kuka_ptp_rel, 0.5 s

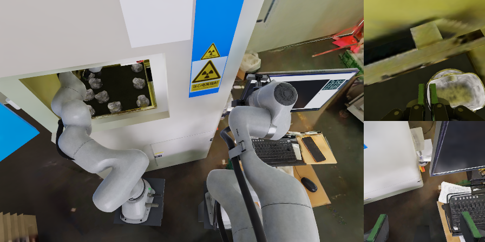R joints -2 -63 -7 -162 -3 127 -6, 349 -279 626, 46 1 -89, 3 -100 0, 86. L joints -120 -80 104 -66 114 93 -95, 699 675 365, -1 63 -78, 100 -1 -2, 5. Camera -154 7 1365, 48 0 -88, 5 -100 2

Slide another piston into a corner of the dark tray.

L: PTP_REL {A1 -0.40, A2 -0.50, A3 0.36, A4 0.47, A5 0.28, A6 -0.06, A7 -0.30}
L: GRIP(0.0)
